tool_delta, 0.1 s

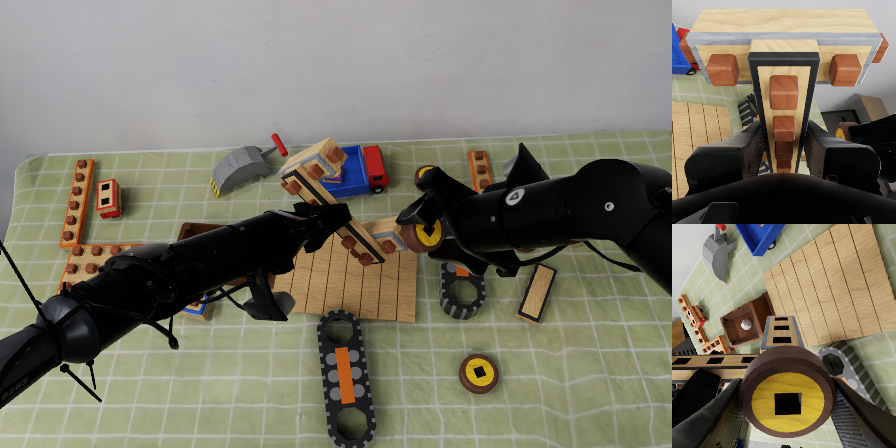R 74 476 290, -57 74 34, 64 67 -38, 51. L -31 489 321, 76 36 54, 58 -74 -33, 31. Camera 711, -4 84 54, 100 5 0

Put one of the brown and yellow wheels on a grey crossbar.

R501497505500500501486 L500500500500500500487
